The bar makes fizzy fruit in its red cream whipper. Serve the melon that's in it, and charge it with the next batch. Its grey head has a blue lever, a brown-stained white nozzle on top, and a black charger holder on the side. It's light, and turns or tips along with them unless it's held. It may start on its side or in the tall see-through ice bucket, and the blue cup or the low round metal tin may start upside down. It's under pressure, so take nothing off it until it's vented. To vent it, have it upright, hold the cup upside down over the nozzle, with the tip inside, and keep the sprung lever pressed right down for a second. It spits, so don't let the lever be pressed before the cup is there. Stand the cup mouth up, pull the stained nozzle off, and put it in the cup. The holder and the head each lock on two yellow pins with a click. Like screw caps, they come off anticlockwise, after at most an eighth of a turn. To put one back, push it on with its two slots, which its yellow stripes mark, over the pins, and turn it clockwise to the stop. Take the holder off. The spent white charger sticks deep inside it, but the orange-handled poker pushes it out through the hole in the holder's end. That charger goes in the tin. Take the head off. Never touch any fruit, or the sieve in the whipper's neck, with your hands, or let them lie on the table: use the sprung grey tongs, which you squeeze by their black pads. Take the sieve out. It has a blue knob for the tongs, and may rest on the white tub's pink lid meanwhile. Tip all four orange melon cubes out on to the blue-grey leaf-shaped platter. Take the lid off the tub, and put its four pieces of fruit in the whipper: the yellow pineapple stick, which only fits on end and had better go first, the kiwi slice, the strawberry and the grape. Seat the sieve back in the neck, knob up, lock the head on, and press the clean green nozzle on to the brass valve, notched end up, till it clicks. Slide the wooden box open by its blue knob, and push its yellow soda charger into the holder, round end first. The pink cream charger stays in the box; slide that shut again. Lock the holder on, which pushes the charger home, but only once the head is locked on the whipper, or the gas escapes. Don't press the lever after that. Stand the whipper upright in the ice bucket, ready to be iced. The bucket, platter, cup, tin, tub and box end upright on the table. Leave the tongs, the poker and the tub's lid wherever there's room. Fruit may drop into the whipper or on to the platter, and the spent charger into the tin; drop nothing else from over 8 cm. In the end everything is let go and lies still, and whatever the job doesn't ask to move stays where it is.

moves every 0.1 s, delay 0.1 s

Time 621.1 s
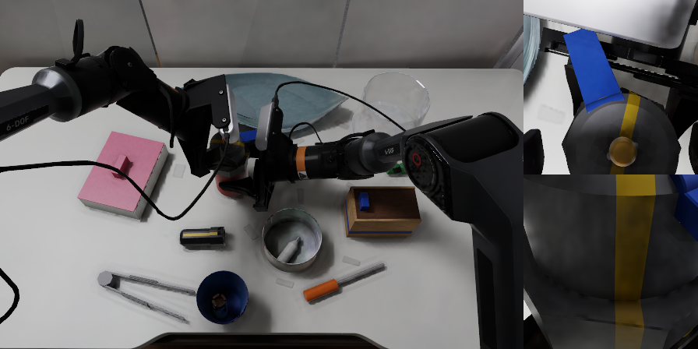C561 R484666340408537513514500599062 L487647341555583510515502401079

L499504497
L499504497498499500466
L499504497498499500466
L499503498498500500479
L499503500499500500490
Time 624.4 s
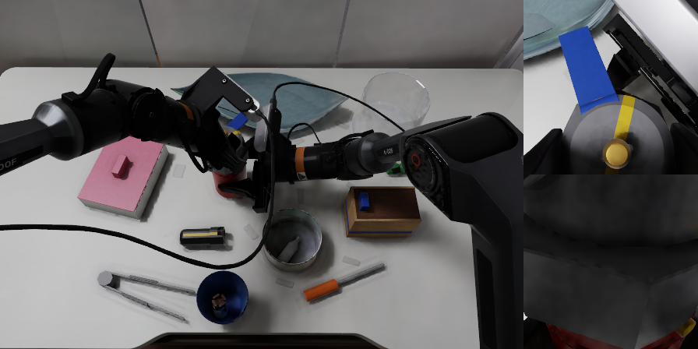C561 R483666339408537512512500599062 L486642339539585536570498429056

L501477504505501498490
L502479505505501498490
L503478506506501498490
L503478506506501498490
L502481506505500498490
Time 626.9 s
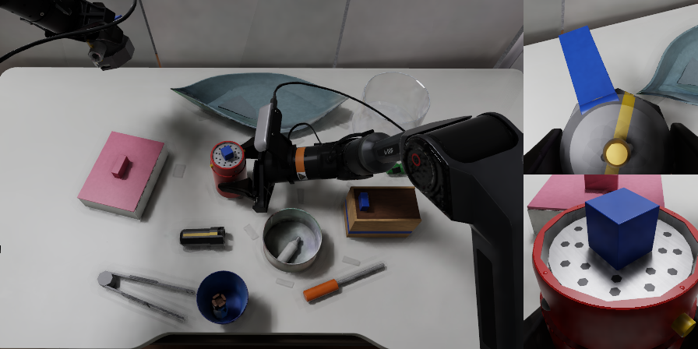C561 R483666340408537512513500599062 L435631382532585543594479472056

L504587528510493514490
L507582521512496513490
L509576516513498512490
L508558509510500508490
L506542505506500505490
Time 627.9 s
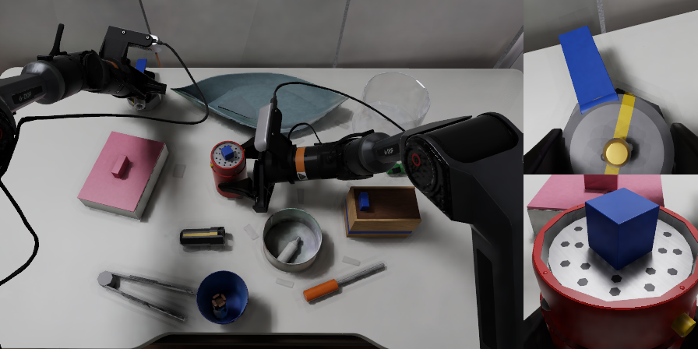C561 R483666340408537512513500599062 L437668391513580559597502476056

L503508497
L503508497
L503508497
L502507497
L502505497
L501502498
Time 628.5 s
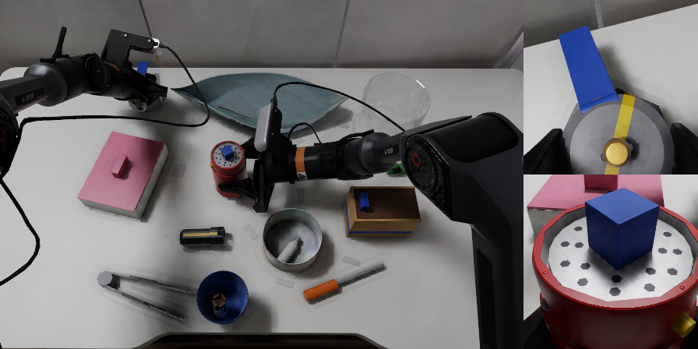C561 R483666340408537512513500599062 L438670391513580559597502476056

L501502498
L501502498
L501502498
L501502498
L500502498
L500502498
L500502498
L500502499
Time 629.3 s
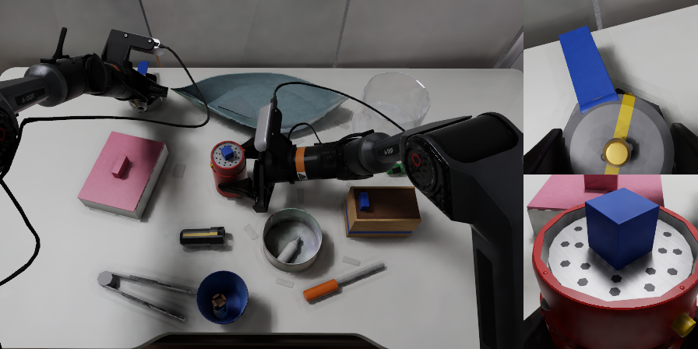C561 R483666340408537512513500599062 L438670391513580559597503475056

L500502499
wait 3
L500501499499500500524
L500501499499500500524
L500501499499500500516
hold
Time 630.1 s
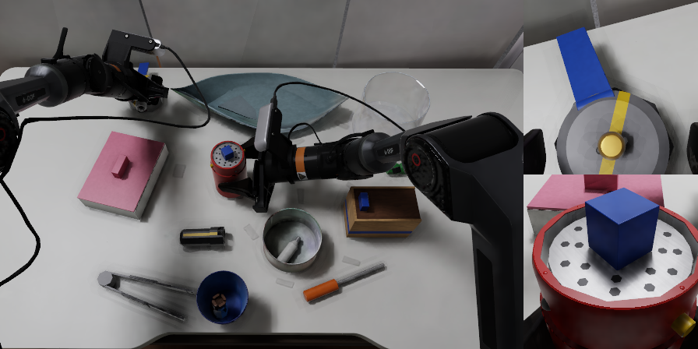C561 R483666340408537512513500599062 L438670391513580558597502475078

hold
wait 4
L497490494
L496480487
L495473472498500501460
L495468461497500501460
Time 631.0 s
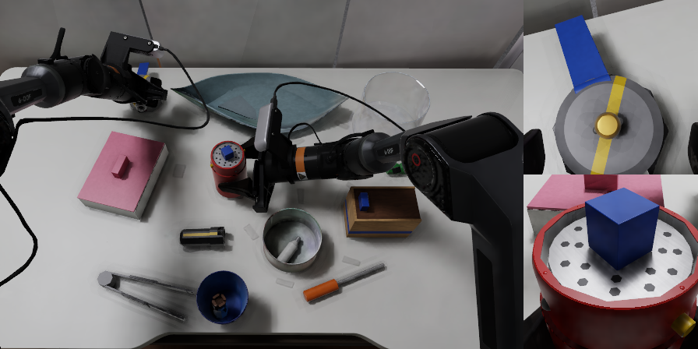C561 R483666340408537512513500599062 L438667386513581557597501476065

L495475442492500501473
L498484427489501502493
L498492417486501502500
L497496413485501503500
L495498419487500503500
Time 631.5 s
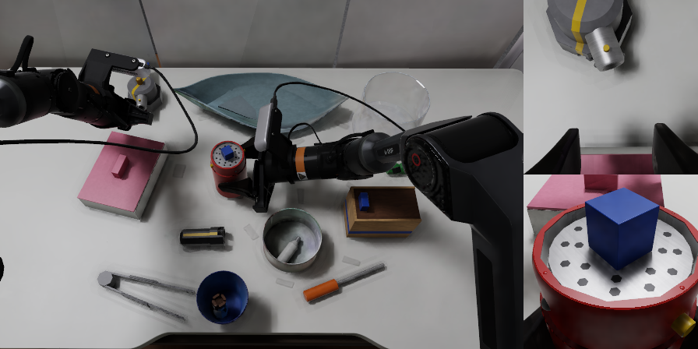C561 R483666340408537512513500599062 L436660358511589543597500476038

L493499426489500503500
L496499454493500502500
L498498478497500501500
L500497494
L500497498
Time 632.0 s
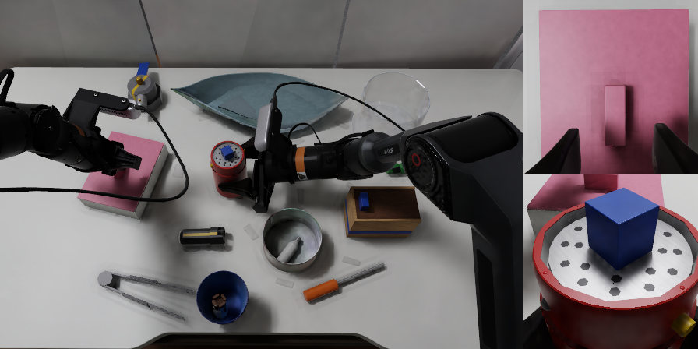C561 R483666340408537512513500599062 L435659340509594534597499477038

L501498498
L501499498
hold
hold
hold
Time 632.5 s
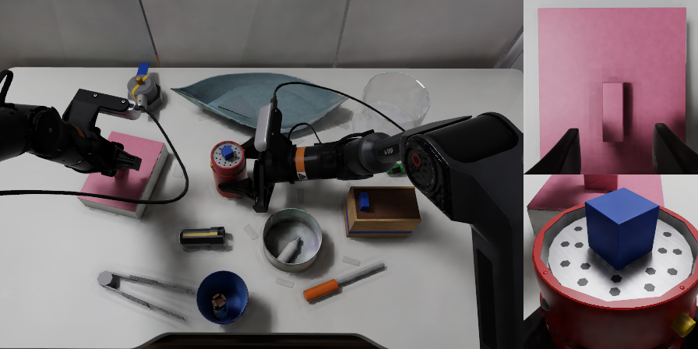C561 R483666340408537512513500599062 L435659339509594534597500476038

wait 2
L500507503
L500514505
L501522508500501500500
L500528509
L500524508
L500518508
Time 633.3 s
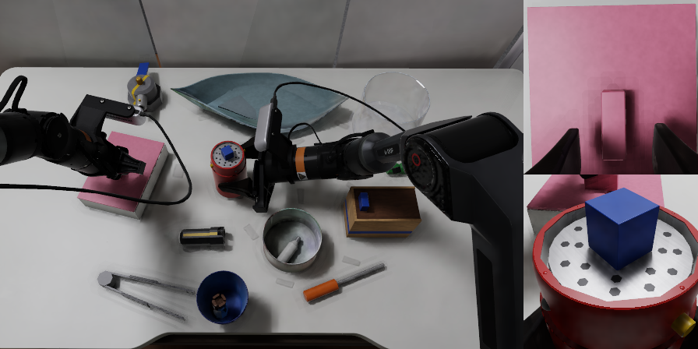C561 R483666340408537512513500599062 L435666341509594534597500474038

L500510506
L499506505
L499503505
L499502504
L499502504501499500469
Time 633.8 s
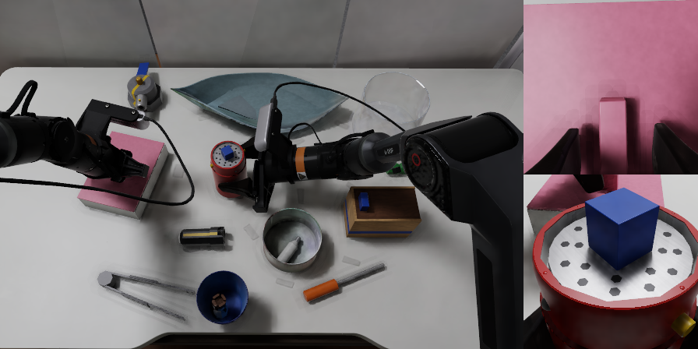C561 R483666340408537512513500599062 L435668341509594534597500474038

L499502504501499500469
L499502504501499500482
L499501503501500500494
L499501503501500500494
L499501502501500500494
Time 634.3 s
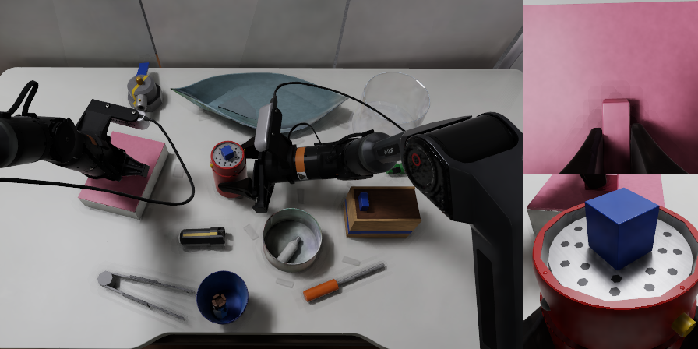C561 R483666340408537512513500599062 L435668341509594534597500475014

L500501502
L500501502
L500501502
L500501502
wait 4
L500491502
L501481503
L507461511498502499490
L512442517496504499490
L518425520495506499490
L521417516493508499490
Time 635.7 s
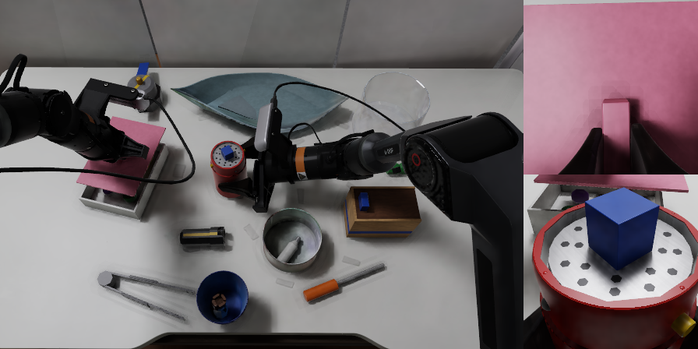C561 R483666340408537512513500599062 L438655348511594532596498473014

L520424506493509499490
L517432498493509499490
L496460494495507500490
L477481494498506500490
L451499496500505501490
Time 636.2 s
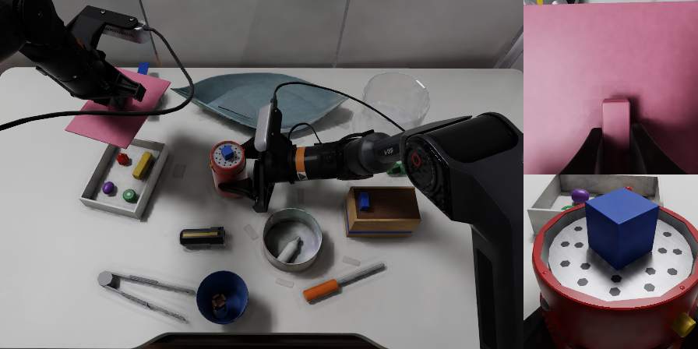C561 R483666340408537512513500599062 L440634353514596525593496464014

L432506497502503502490
L423509494504503503490
L422509492506503503490
L430507489506503503490
L437506488506503503490
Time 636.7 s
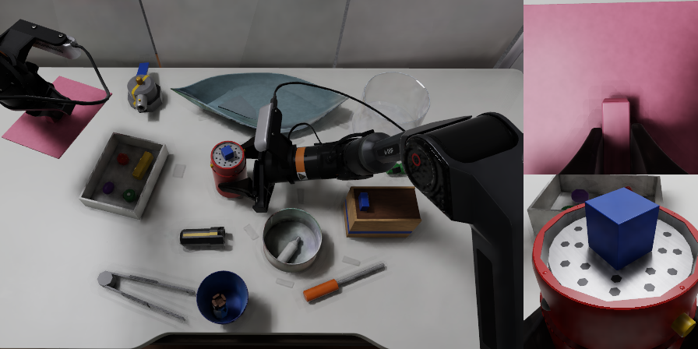C561 R483666340408537512513500599062 L409641351511596527593500463014

L463514500505500501490
L487523512504498500490
L508540525503495498490
L518554532502493497490
L524560531502492496490
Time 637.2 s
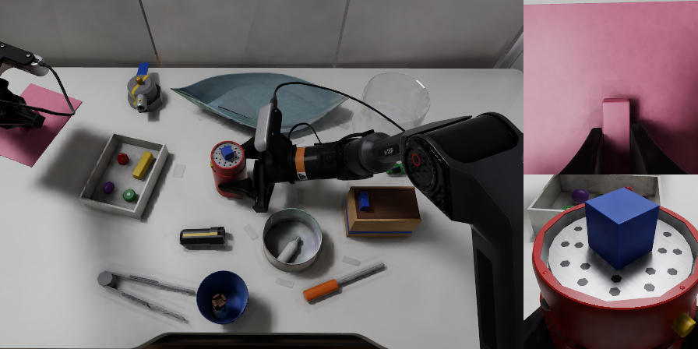C561 R483666340408537512513500599062 L400654356508594532594503466014

L525559529502491497490
L519546521502493498490
L513534514502495498490
L507519509503498499490
L505510507503499499490
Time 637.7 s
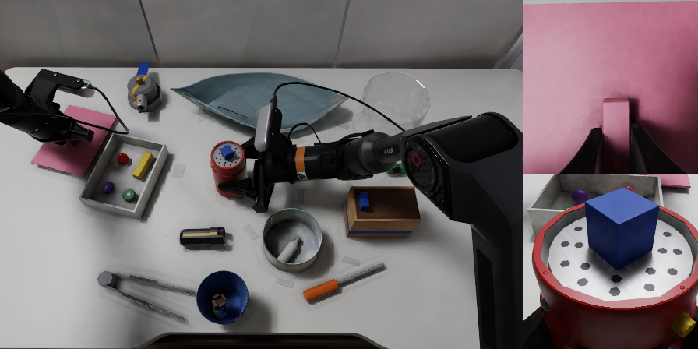C561 R483666340408537512513500599062 L406676363508594533597501475014

L504502504
L505501500
L505501500
L504501500
L504501500
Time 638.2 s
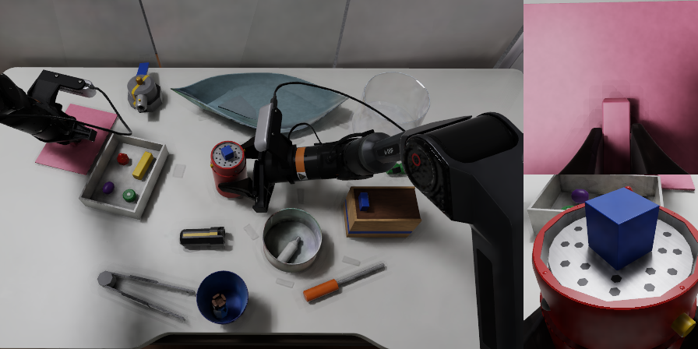C561 R483666340408537512513500599062 L406676364508593535597501475014

L504501500
L504501500
L504501499
L503501499
L503501499
L503501499
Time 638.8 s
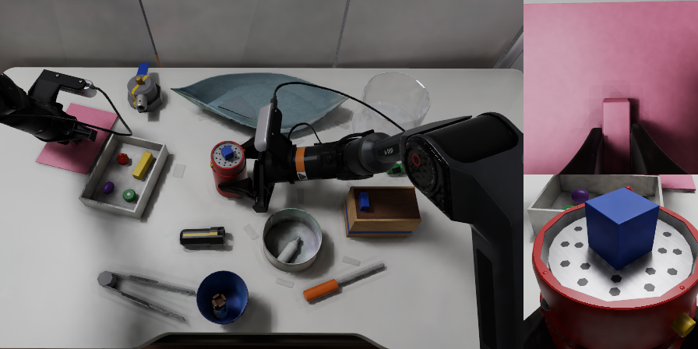C561 R483666340408537512513500599062 L406676365508593535597501474014

L503501499500500500525
L503501499500500500525
L502501498499500500518
L500499497
L499498497
L499498497
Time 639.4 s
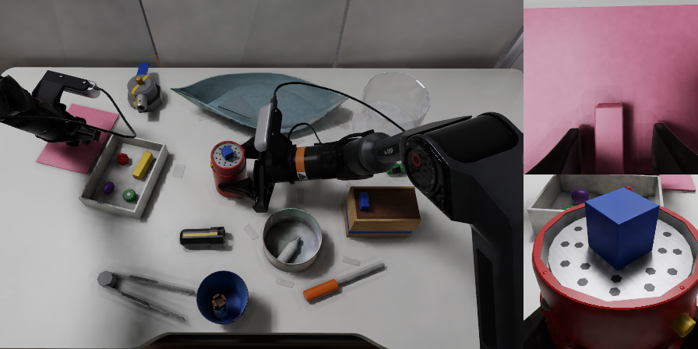C561 R483666340408537512513500599062 L407677365508593536597502475037

L499499497
L499499498
L498498499
L498489496
L497481494
